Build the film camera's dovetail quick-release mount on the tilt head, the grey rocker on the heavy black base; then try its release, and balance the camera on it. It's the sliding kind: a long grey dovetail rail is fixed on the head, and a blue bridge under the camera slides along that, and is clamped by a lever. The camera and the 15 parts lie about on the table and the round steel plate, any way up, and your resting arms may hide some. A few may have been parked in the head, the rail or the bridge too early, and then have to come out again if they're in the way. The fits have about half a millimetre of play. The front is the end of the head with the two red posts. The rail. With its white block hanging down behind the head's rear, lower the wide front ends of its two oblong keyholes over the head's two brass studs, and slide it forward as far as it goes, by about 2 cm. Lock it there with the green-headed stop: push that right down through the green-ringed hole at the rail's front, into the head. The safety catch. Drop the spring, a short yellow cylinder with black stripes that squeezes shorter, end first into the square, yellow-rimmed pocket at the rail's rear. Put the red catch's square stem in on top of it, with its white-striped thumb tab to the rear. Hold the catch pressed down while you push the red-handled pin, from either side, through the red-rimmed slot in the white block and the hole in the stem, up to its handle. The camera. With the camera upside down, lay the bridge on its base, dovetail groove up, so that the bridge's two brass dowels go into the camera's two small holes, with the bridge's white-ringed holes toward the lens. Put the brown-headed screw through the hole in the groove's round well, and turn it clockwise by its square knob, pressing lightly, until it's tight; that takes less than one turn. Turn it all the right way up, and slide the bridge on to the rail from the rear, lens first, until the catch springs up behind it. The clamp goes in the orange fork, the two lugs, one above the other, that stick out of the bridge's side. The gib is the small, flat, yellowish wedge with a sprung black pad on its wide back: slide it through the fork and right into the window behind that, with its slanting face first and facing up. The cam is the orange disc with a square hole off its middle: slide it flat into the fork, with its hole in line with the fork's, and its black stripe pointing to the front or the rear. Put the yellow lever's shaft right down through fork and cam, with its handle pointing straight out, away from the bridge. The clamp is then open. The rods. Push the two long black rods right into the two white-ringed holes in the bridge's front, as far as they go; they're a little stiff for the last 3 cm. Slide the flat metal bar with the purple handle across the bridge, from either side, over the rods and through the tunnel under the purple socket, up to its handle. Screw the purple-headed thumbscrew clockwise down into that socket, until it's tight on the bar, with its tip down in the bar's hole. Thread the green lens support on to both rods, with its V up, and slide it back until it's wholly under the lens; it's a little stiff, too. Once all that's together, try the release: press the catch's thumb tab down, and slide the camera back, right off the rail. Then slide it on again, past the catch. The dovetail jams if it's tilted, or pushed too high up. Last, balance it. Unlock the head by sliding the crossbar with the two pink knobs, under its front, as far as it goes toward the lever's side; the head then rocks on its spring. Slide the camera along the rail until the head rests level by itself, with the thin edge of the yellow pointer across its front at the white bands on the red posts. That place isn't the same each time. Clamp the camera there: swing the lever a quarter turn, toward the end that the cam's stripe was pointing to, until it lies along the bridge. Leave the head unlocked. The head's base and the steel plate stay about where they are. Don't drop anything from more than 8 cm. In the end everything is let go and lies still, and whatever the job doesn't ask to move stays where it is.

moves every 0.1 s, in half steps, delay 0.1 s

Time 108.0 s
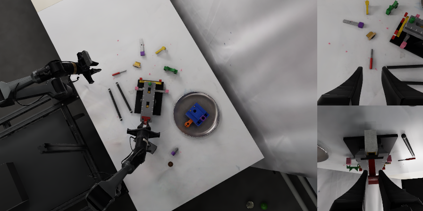C580 R486829282507570571401499512016 L427809351561574528541500409029

hold
R500504500
R498506499
R498508499
R500510500
R502510501
R502510501
R502510501
R504510500
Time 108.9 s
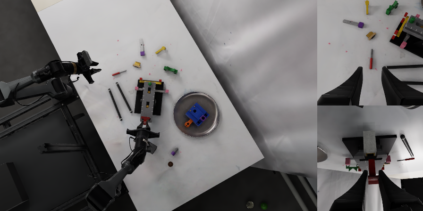C580 R486830282507570571401499511016 L427809351561574528541500409029

R504510500
R504510500
R504510500
R504510500
R504510500
R504508500
